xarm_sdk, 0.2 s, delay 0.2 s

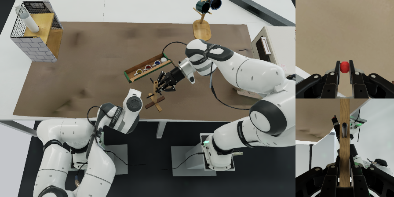R 244 -24 190, -45 79 -41, -87 -49 1, 18. L 193 146 36, 30 18 -94, 49 -87 -1, 19. Camera -203 21 1079, 40 0 -92, 1 -100 0
right.set_servo_cartesian([244.4, -24.0, 190.1, 178.8, 65.7, -61.8])
right.set_gripper_position(179)
left.set_servo_cartesian([192.7, 146.1, 35.8, -179.2, -20.6, 29.1])
left.set_gripper_position(183)

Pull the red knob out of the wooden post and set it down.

right.set_servo_cartesian([243.6, -25.9, 187.3, 179.2, 65.0, -61.3])
right.set_gripper_position(4)
left.set_servo_cartesian([194.6, 144.3, 27.9, -179.9, -20.5, 29.1])
left.set_gripper_position(4)
